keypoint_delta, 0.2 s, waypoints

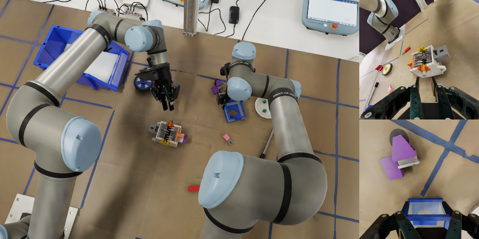R 229 960 375, 5 97 -25, 98 0 19, 74. L -44 870 332, 18 59 -79, -81 54 22, 28. Camera 972, 0 95 31, 100 0 0

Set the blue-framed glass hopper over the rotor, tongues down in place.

R501485499525500504475500494 L500500500504498499496503501
